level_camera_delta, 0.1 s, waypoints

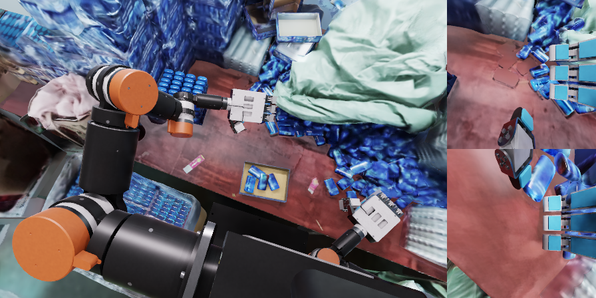R 498 926 92, 4 100 0, -100 4 -4, 33, tips -99 -64 137, -99 -110 135, -72 -126 131, -46 -141 127. L 95 844 424, -11 86 50, 91 -11 40, 42, tips -100 63 137, -102 119 137, -75 134 135, -45 143 128. Camera 939, 0 95 33, 100 0 0

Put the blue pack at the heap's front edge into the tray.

R501502499499500500498t500500500m501501499r501501499 L500500499500500500502i501499500m500499500r500499500
